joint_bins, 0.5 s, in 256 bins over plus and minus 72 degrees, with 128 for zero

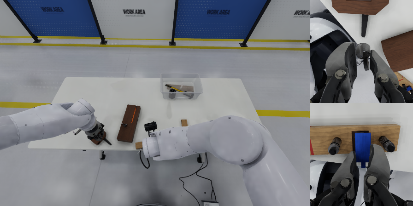R joints 15 -102 -54 -81 82 41 -1, 408 7 34, 33 -2 -95, 22 -97 9, 19. L joints -28 -46 55 -88 -106 49 -2, 422 326 107, 0 1 -100, 86 -51 0, 17. Camera 174 14 808, 56 2 -83, 3 -100 -1

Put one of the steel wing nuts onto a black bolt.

127 128 128 129 128 128 128 32 128 128 128 128 128 128 128 0
